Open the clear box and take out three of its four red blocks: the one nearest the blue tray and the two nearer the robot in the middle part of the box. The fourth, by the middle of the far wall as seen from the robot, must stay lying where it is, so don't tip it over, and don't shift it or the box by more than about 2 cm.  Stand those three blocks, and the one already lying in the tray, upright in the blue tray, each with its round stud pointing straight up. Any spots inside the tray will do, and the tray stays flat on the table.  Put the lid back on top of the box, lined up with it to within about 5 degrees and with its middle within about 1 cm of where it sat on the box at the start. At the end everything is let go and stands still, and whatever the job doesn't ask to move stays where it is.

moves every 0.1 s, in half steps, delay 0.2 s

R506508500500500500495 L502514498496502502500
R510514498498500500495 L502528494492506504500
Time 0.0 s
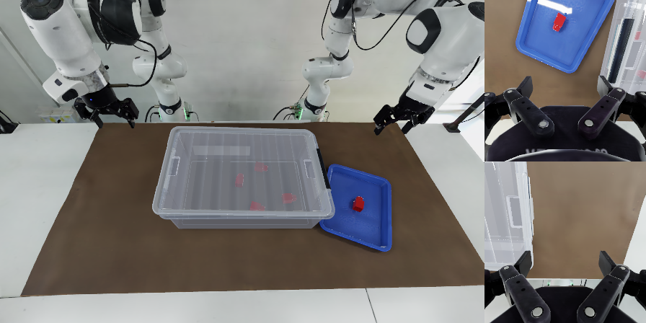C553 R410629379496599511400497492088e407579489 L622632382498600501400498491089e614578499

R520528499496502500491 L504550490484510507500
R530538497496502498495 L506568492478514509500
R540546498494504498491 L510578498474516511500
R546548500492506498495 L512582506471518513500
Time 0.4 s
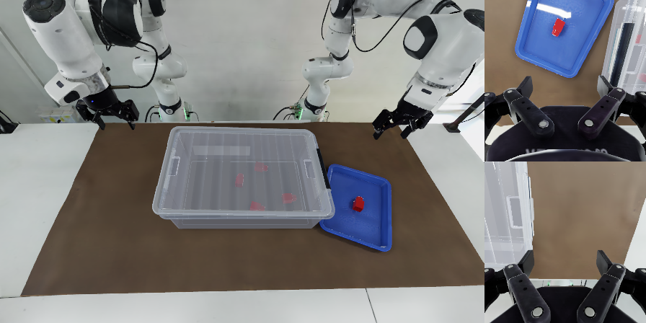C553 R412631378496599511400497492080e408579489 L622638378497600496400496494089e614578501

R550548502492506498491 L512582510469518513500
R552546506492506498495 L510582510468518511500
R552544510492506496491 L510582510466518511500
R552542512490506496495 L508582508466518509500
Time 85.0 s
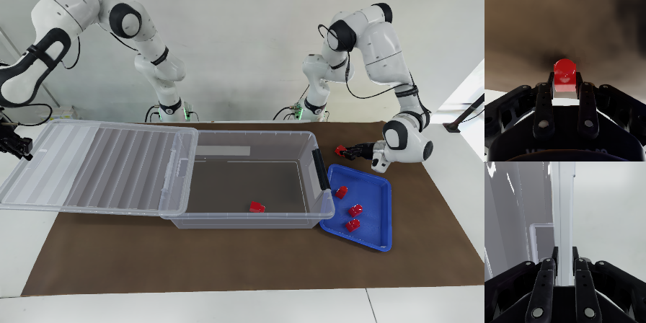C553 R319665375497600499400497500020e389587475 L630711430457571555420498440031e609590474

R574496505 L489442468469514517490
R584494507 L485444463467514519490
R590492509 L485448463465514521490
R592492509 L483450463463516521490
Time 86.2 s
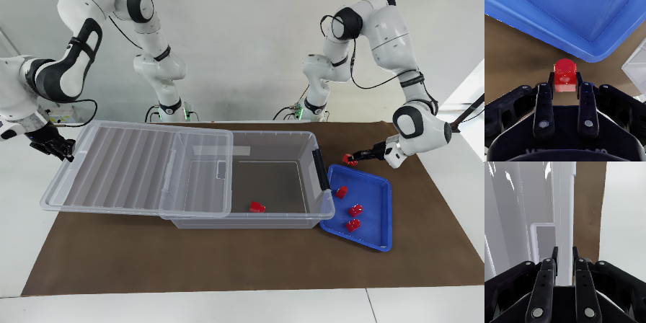C553 R357665375500600501400500500021e398580486 L630701410453583529412460474031e613585483

R584492501496502508490 L481460477461520515490
R584492499494502508490 L479464479461520515490
R584492499494502508490 L479466483461520515490
R584492499494502508490 L477468485462520513490
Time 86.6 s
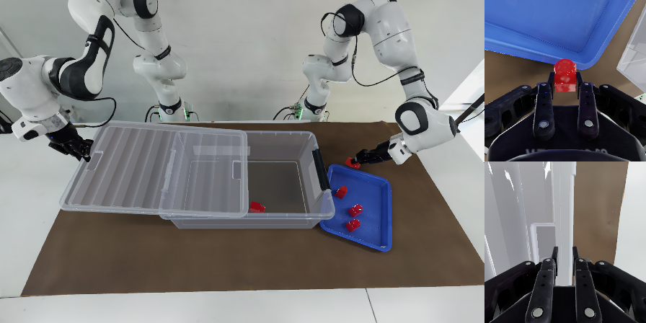C553 R372665375500600501400500500021e401579490 L631699404452586519412453491031e614584485

R584492499494502508490 L477470485462520513490
R582492497494502508490 L477470485462520513490
R582492497494500508490 L477472485462520513490
R582492495494500508490 L477474485462520511490
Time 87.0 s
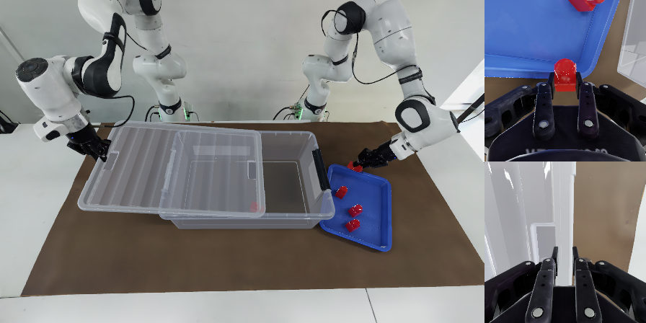C553 R386665376500600502400500500021e403578492 L631698398451587508414450510031e615583487

R582492495494502508490 L477476485462520511490
R582492495494502508490 L477476485462520509490
R582492495494502508490 L477476485462520509490
R582490495494502506490 L477478485460520506490
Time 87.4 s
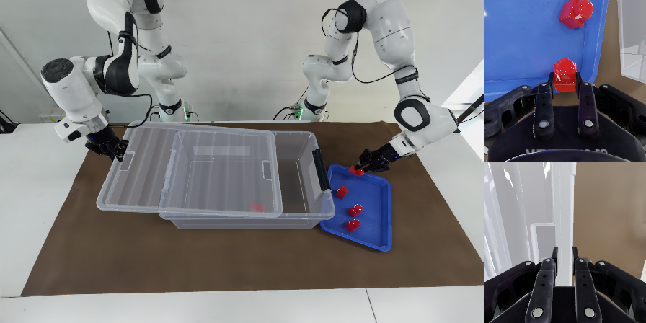C553 R400665376500600502400500500021e405578493 L631698393449586498417452528031e616583488

R582490495494502506490 L477478483460520506490
R582490495494502506490 L477478485460520506490
R584490493494502506490 L477478485460522504490
R586492493494502506490 L477478485460522504490
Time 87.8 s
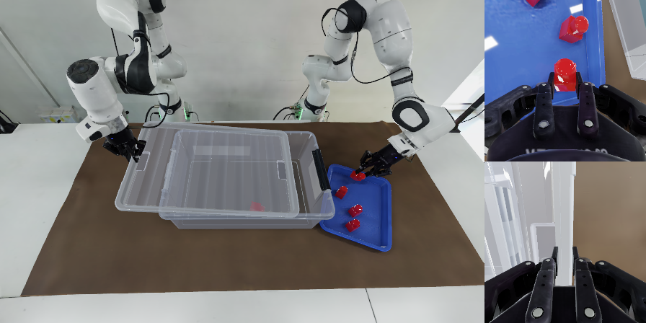C553 R414665376499600502400499500021e407578494 L631699388448584487421458545031e616582488

R586492491494500506490 L477480483462520503490
R576492489494500504490 L479480483462520503490
R569494485494500504490 L479482481462520501490
R551494480494500504490 L481484479460520500490
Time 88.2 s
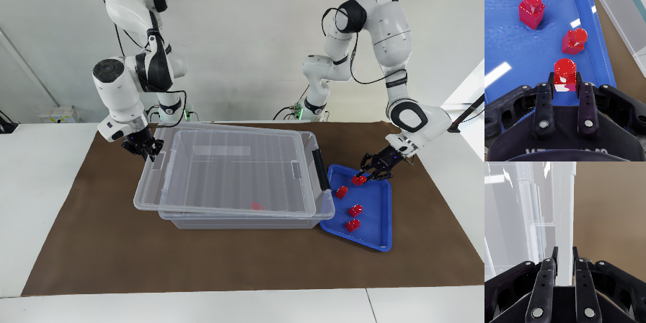C553 R428665378499600501400499500021e409578494 L631700383447581476426469560031e616583488

R541498478494500504490 L481486479462520499490
R525504475 L483496479462520497490
R515512475494500500490 L483504477464520497490
R507518474 L483514479468516497490
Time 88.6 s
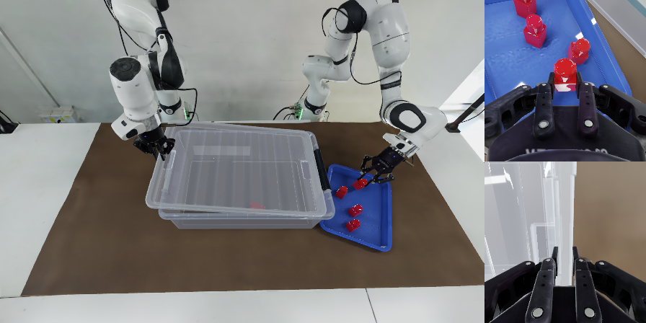C553 R434665378499600501400499500020e410578494 L631699378446577466432484571031e616583487

R505522474 L483520483474514497490
R505522476494500498490 L482518487480512497490
R505520478494500496490 L482514493486508499490
R505518478494500496490 L482506495490506502490
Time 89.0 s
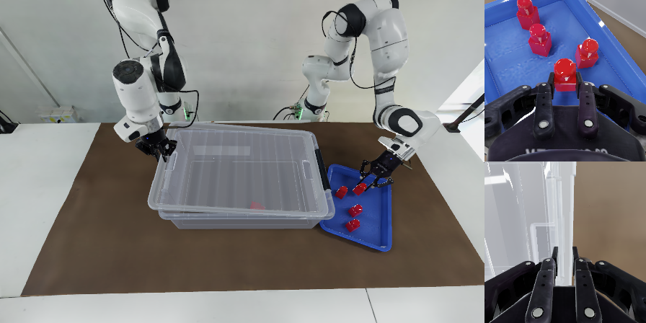C553 R435667378499600501400499500021e410578493 L631704375446573459437496577031e615585483

R507516480496500496490 L484500497492504504490
R507516480496500496490 L484498497494504504490
R507516480496500496490 L482498497494504504490
R507516480496500496490 L482496495496504504490
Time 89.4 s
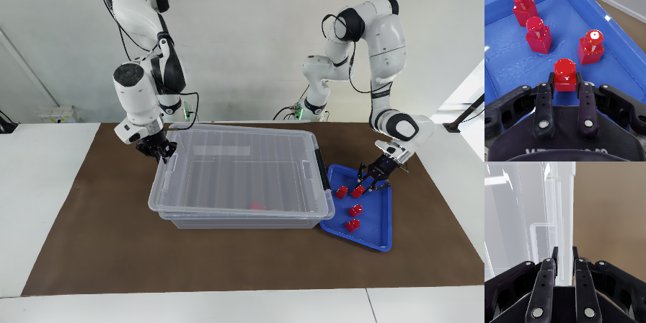C553 R434668377499600501400499500020e410578492 L631708374446573458438499578031e615586481

R507514480496500496490 L480490495496502504490
R509512482496500496490 L480490497
R509510482494500496490 L480490497
R509510482494498496490 L480490497
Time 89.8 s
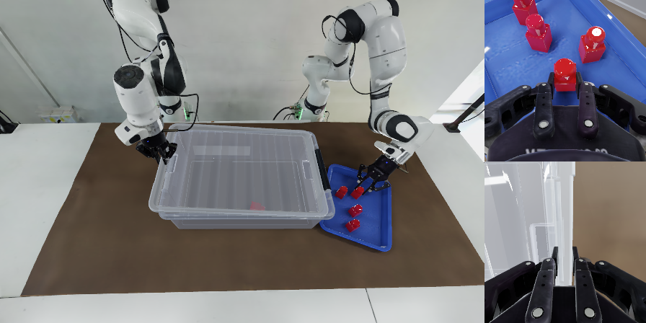C553 R434669377499600501400499501020e410578492 L631709374446572457438500578031e615587480

R507506484496498496490 L482490499
R505500486 L484490499
R502496490 L486490499
R500492492 L488490500
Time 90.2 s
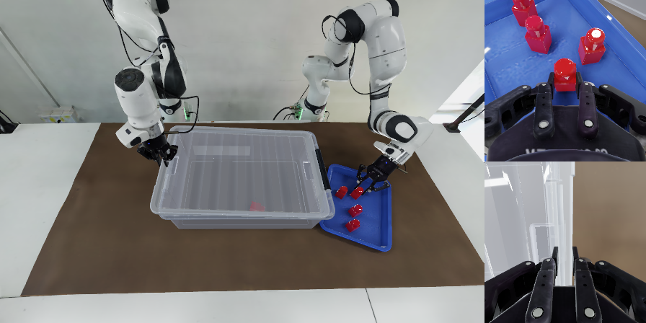C553 R435672376501600500400501500020e411579491 L630709374445572457438500579031e615587480

R500492494 L488490500
R498492496 L490490502
R498492496 L494490502
R498494498 L498490502
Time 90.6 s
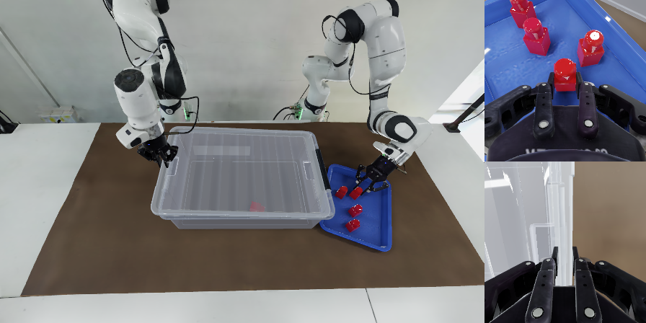C553 R436671375501600499400501500020e411579491 L629709374445572457439500579031e615587480

L500490502
L500490502
L500490502
L498490502
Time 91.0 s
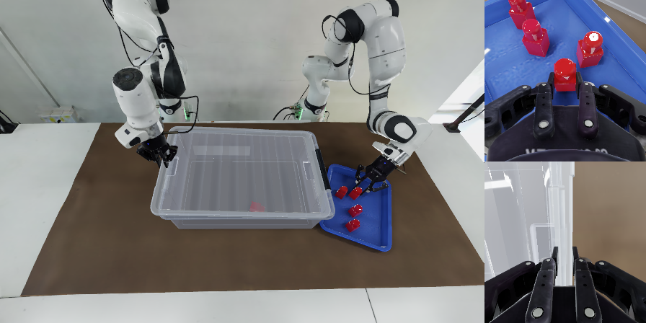C553 R436671375502600498400502500020e411579491 L629709374445572457439500579031e615586480

L498494504
L496498504
L498500506
L498502506
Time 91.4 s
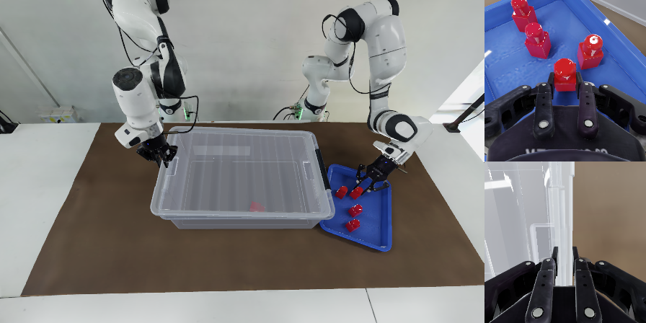C553 R436671375502600498400502500020e411579491 L629707373445571456439501579031e615586480

L498502506
L500502504
hold
hold
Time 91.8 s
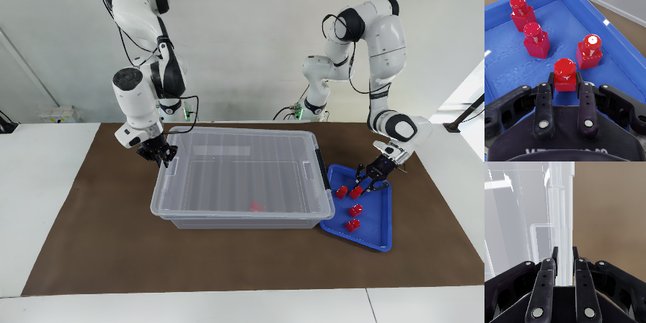C553 R436671375502600498400502500020e411579491 L629708374444571457439500579031e615586481

hold
hold
R500502506 L500500500500502500528
R500504508 L500498500500502500528
R500506510 L500498500500502500528
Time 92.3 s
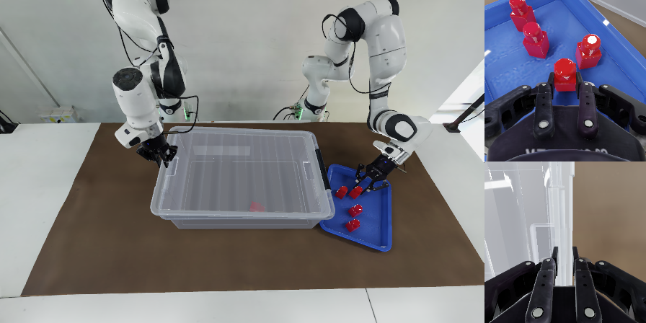C553 R436670375502600498400502500020e411579491 L628708374444571457439500579031e615586481

R499508514 L502498500500500500518
R499510514 L508484506500500500506
R499512514 L516470511
R499514514 L521444517
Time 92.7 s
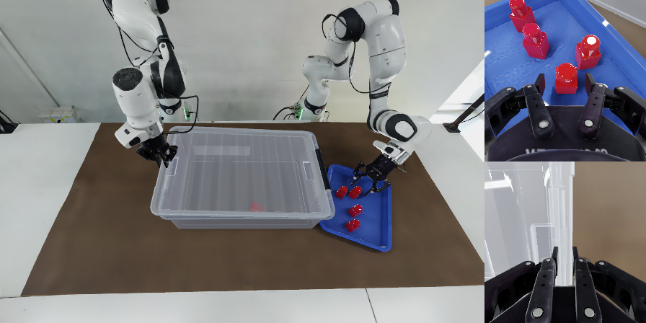C553 R436671375502600498400502500020e411579491 L628707374444570456439500579059e615586482

R499514514 L523422523
R499514514 L517432521
R500512512 L507430516
R500512512 L501440514506496502500
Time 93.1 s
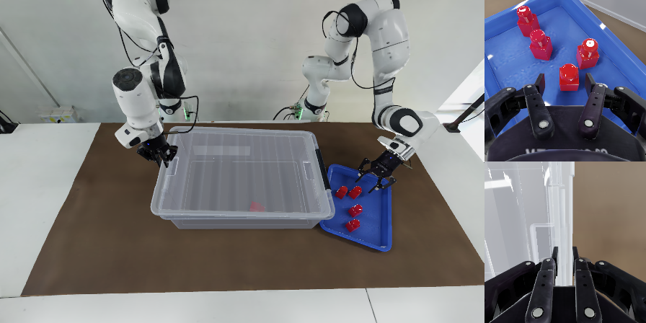C553 R436671375502600499400502500020e411579491 L632699375444570456440502580059e617583486

R500512512 L498448510506498502500
R500512512 L498454508506496502500
R500510510 L500468506506496502500
R498506508 L500476506506496500500
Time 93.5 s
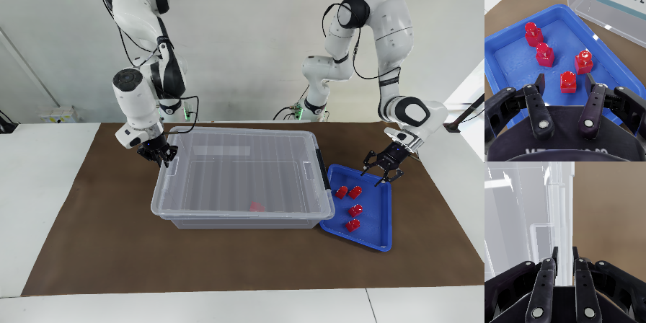C553 R436672376502600499400502500020e411579491 L632690376444570456440503580059e618581493

R498502504 L500482506506496500500
R498502504 L500482506506496500500
R498502504 L500482506506496500500
L500482504506496500500
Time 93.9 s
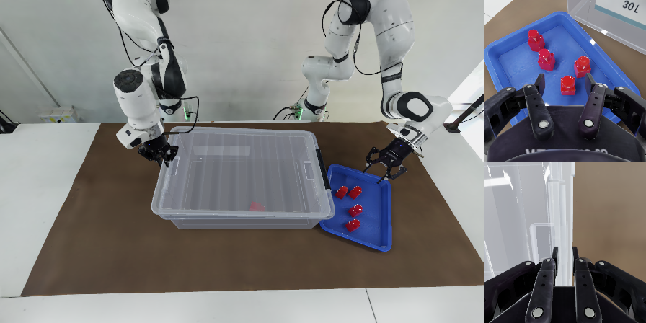C553 R436672376502600499400502500020e411579491 L632686376444570456440503580059e619580496

L498482504506496502500
L498484504506496502500
L498490504508496502500
L500496504508496500500
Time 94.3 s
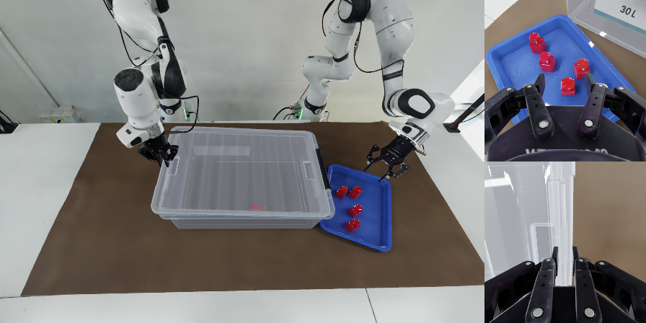C553 R436672377502600499400502500020e410578492 L632683376444570455440503580059e619579498

L500500502506498500500
L500502502506498500500
L500502502506498500500
L500502500506496500500
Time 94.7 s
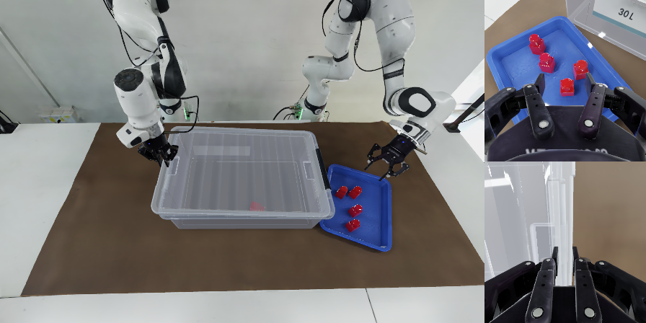C553 R436672377502600499400502500020e410578492 L632682377444570456440502580059e619579499

L500500500506496500500
hold
hold
L498498496
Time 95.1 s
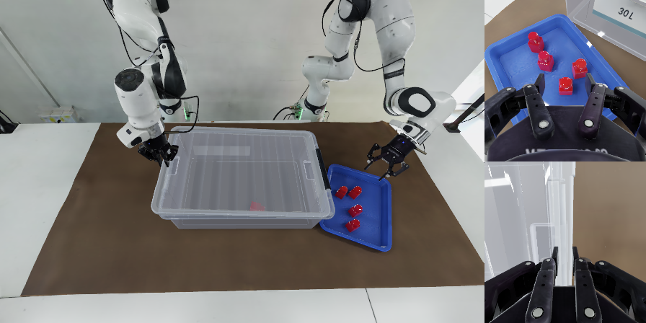C553 R436672377502600499400502500020e410578492 L632683377444571457439500579059e619579499

L500498496
L502500496
L502500496
L502500496
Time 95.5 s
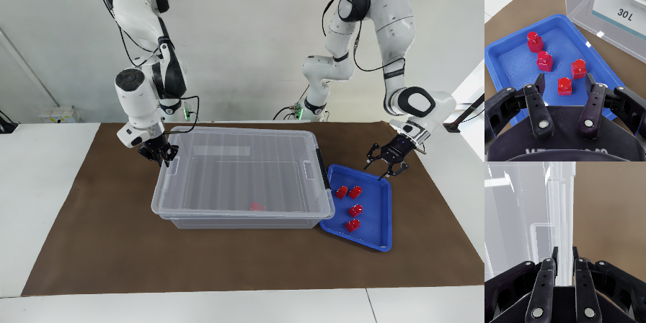C553 R436672377502600499400502500020e410578492 L632682377444571457439499579059e619579499

R498498498500502500524 L502500496
R498492494500502500524
R498492494500502500524
R500492494500500500516
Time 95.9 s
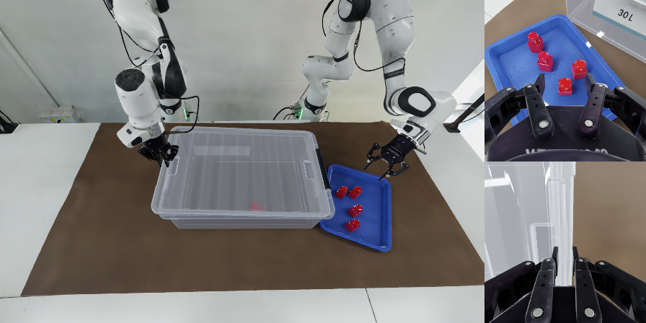C553 R435672377501600499400501500028e410578492 L632682377444571457439500579059e619579499

R502470492
R502450492
R504410494
R504376492
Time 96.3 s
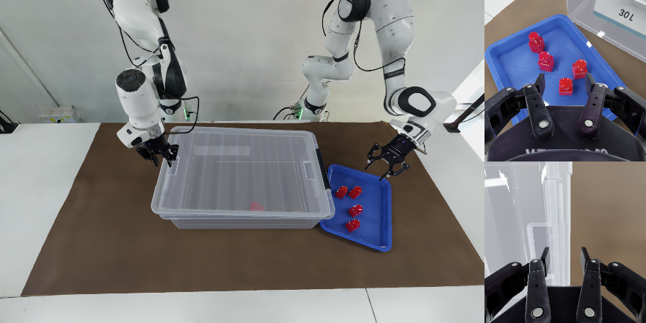C553 R435672377500600499400500500044e410578493 L632682377444571457439500579059e619579499

R504372492
R504384490
R506424490
R506460488
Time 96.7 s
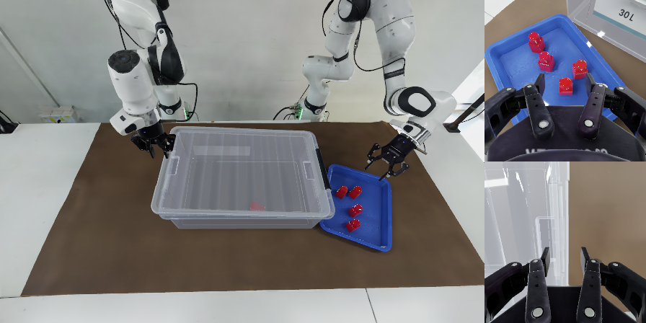C553 R435656378500600498400500500044e410578495 L632682377444571457439500579059e619579499

R507482486
R507490486
R507490486
R507490486
